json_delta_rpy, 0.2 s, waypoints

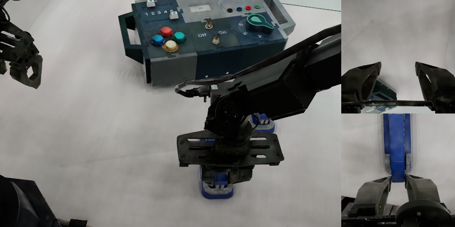R 153 -19 55, 1 0 -100, 11 -99 0, 23. L 253 338 163, 18 -5 -98, 33 94 2, 68. Camera -104 37 567, 60 7 -80, 11 -99 0

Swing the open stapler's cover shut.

{"right": {"position": {"x": -0.1, "y": 0.1, "z": 0.0}, "rotation": {"roll": 0.2, "pitch": -0.8, "yaw": -0.2}, "grip": 0.33}, "left": {"position": {"x": -0.5, "y": 0.0, "z": -0.1}, "rotation": {"roll": 0.4, "pitch": -0.2, "yaw": 0.1}}}
